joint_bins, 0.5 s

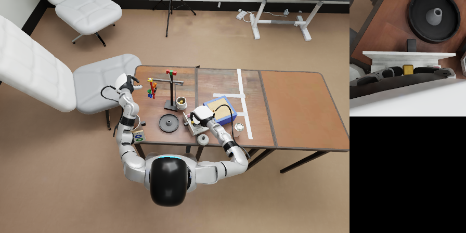R joints -15 -61 46 3 -19 -8 3, 359 -114 50, -4 47 -88, 90 41 17, 17, tips -19 120 167, -20 148 171, -20 111 95, -39 113 88, -57 125 83. L joints -44 32 -14 12 30 62 -33, 495 195 228, 47 -61 -64, 81 58 5, 22, tips 5 118 169, 5 152 171, 13 112 98, 34 115 95, 53 125 92. Camera -173 -20 1067, 49 1 -87, 4 -100 0

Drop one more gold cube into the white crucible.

112 125 125 111 121 153 144 0 128 128 128 128 128 128 128 128 128 128 128 128 128 128 128 128 128 128 128 128 128 128 63 128 128 128 128 128 128 128 128 128 128 128 128 128 128 128
